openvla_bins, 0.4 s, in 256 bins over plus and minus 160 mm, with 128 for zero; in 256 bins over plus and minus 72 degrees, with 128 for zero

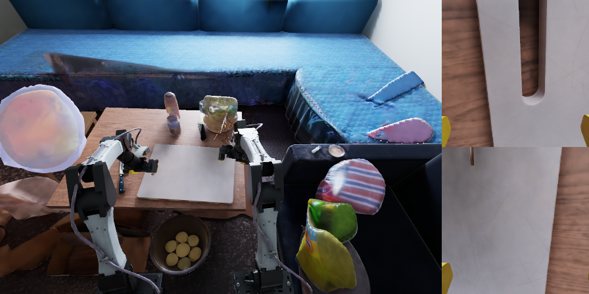R 54 64 955, -24 45 86, 97 18 17, 94. L -360 115 923, 22 52 83, 97 -6 -22, 92. Camera 830, 2 -63 -78

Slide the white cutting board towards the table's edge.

128 134 135 128 128 128 255 128 134 135 128 128 128 252
